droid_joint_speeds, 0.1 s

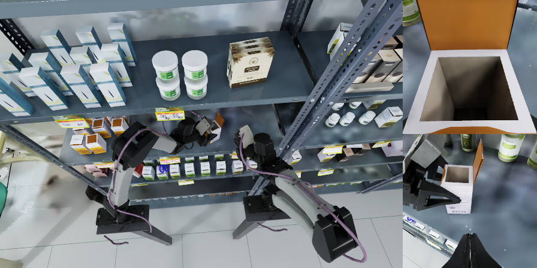R joints 20 40 14 -3 -8 -4, 249 -193 151, 76 43 -48, 49 -87 -1, 0. L joints -44 125 61 37 17 8, 358 -98 65, 41 -80 -44, -89 -46 0, 56. Camera -190 -27 974, 51 -2 -86, -7 -100 -2

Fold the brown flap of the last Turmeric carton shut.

[-0.28, 0.76, 0.18, 0.53, -0.49, -0.24, 1.00, 0.15, -0.09, -0.21, 0.10, 0.09, 0.04, 0.44]
